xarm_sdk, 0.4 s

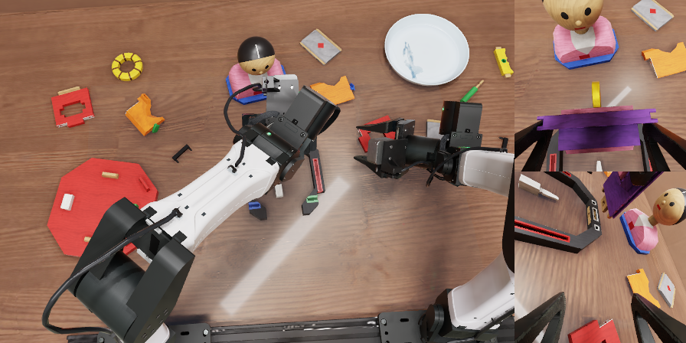R 353 -158 57, 42 79 -45, 80 -8 60, 58. L 376 8 116, 63 -1 -77, -3 -100 -1, 80. Camera 30 52 850, 33 0 -94, -6 -100 -2
right.set_servo_cartesian([352.8, -158.3, 56.6, 127.1, -41.7, 125.3])
right.set_gripper_position(533)
left.set_servo_cartesian([376.3, 8.2, 115.8, -179.2, -39.3, -2.4])
left.set_gripper_position(727)

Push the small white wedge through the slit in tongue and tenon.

right.set_servo_cartesian([343.7, -155.4, 52.9, 127.9, -43.8, 125.4])
right.set_gripper_position(543)
left.set_servo_cartesian([376.0, 8.4, 115.6, -179.1, -39.2, -2.5])
left.set_gripper_position(367)
